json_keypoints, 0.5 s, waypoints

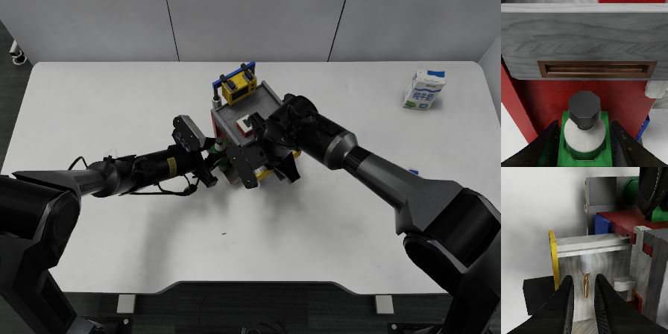R 339 -8 137, 21 15 -97, 79 55 26, 14. L 379 87 96, 50 -71 -49, -82 -58 -1, 32. Camera -14 16 840, 43 1 -90, 2 -100 0
{"right": {"points": [314.5, -25.8, 253.3, 325.9, -17.4, 132.9, 353.0, 1.6, 141.7]}, "left": {"points": [318.8, 172.1, 155.1, 357.9, 72.1, 95.6, 400.3, 101.9, 95.9]}}

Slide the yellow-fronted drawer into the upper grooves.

{"right": {"points": [314.6, -23.6, 260.3, 325.1, -15.3, 139.8, 352.8, 4.0, 148.6]}, "left": {"points": [317.2, 171.6, 154.6, 370.3, 81.3, 95.1, 386.6, 92.9, 95.3]}}
